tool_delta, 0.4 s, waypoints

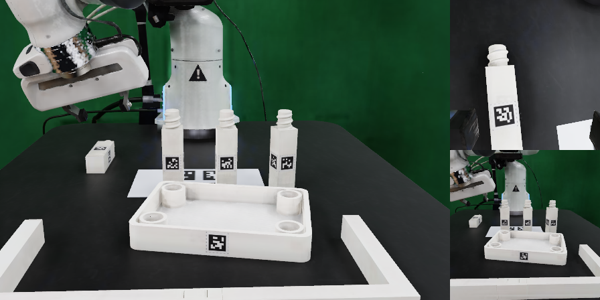R -211 162 798, 26 86 44, 96 -26 -8, 66. Camera 261, 0 28 96, 100 -1 0

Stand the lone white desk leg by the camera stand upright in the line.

R524483526509474491501
